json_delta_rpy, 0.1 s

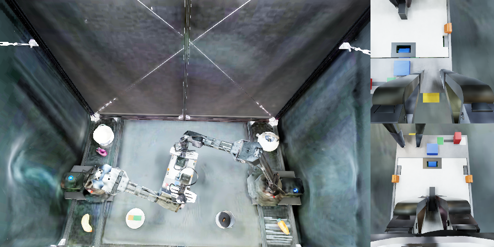R 98 9 74, -47 12 -88, 24 97 0, 10. L -22 -5 70, 52 -16 -84, -26 -97 2, 20. Camera -227 6 1251, 45 -1 -89, 2 -100 2

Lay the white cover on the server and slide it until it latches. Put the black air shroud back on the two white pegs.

{"right": {"position": {"x": -0.7, "y": 0.3, "z": 0.5}, "grip": 0.00}}
